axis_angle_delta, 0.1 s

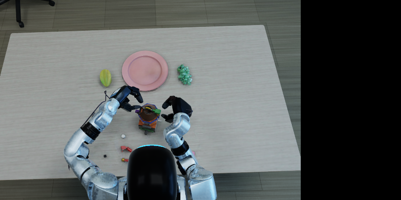R 306 -55 194, 18 82 -54, 97 -23 -3, 24, tips -52 66 119, -49 97 126, -62 41 42. L 335 45 208, -26 -73 -63, 95 -31 -3, 12, tips 5 79 130, 4 94 126, 45 43 58. Camera -10 0 1082, 38 0 -92, -4 -100 -1

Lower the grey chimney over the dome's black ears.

right position: 0.1 -0.2 0.2; rotation: 0.43 0.09 -0.90 0.4; gripper: 3.2; thumb: 0.0 0.1 0.0; index: 0.0 -0.1 0.0
left position: 0.0 0.0 0.0; gripper: 1.7; thumb: 0.0 0.1 0.0; index: 0.0 -0.1 0.0
